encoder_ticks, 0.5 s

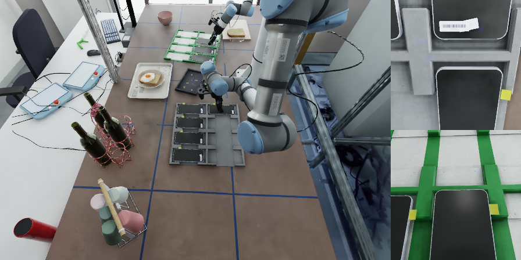R joints 11 -109 112 -49 67 93, 312 -467 23, 48 -6 -88, -17 -99 -2, 76. L joints -26 -104 -108 -94 -124 -68, 243 270 40, -32 0 -95, 0 -100 0, 88. Camera 369 1127 995, 3 -58 -82, -100 -4 -1
2168,809,3317,1485,2808,3109,76,1753,870,818,977,637,1278,88

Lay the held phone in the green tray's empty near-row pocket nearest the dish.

2166,818,3301,1494,2810,3112,41,1758,860,866,937,641,1275,83
